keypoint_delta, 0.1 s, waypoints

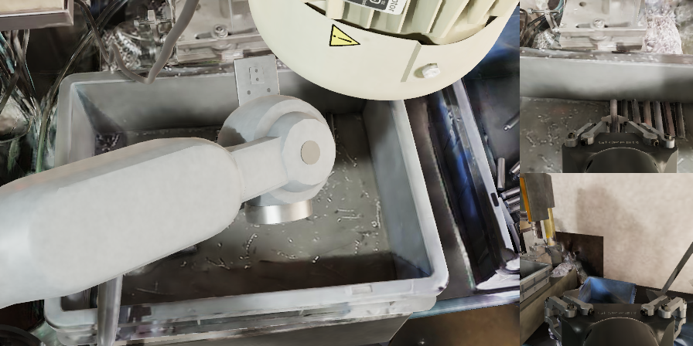R 644 440 158, -39 28 88, 91 0 41, 102. L -14 701 417, -8 83 55, 99 0 14, 10. Camera 730, 0 89 46, 100 0 0

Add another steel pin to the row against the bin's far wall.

L499505505493500498513500502
